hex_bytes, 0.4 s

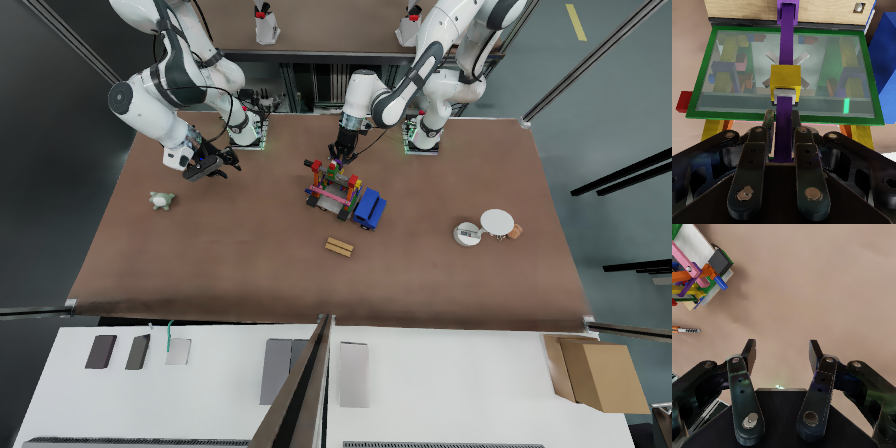R -388 690 434, 23 97 8, -89 24 -39, 55. L 17 802 530, -22 88 -43, 91 3 -41, 14. Camera 1053, 0 95 31, 100 0 0

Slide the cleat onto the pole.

8008008008008008005998058038028007F97FFFFF
